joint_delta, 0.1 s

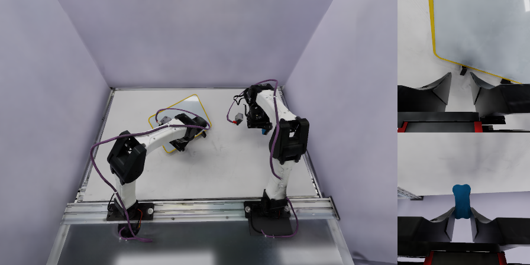R joints 8 118 104 -83 21 -73, 368 -347 130, -6 -37 -93, 99 -13 -1, 33. L joints -45 112 88 -69 -33 -102, 302 97 78, 36 42 -83, 82 -57 6, 42. Camera -109 9 853, 52 -1 -85, -2 -100 1

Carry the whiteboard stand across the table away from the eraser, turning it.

R500500500500500500490 L450509501483445531501
